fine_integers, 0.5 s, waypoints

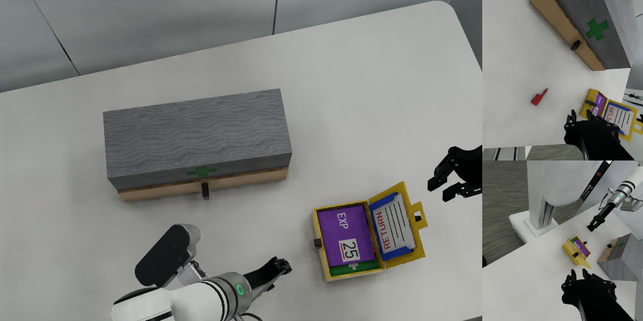R 320 -309 140, -11 54 -84, 61 70 37, 23. L 254 -36 78, 17 -49 -85, 41 -75 51, 33. Camera 164 37 900, 33 -7 -94, -22 -98 0
32032,-30897,13973,-8475,-26326,-7163,2252,25407,-3605,7797,25226,6141,621,3273

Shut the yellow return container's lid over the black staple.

30817,-30833,12773,-11439,-24513,-7277,2340,24971,-948,6797,27244,3728,1069,3188
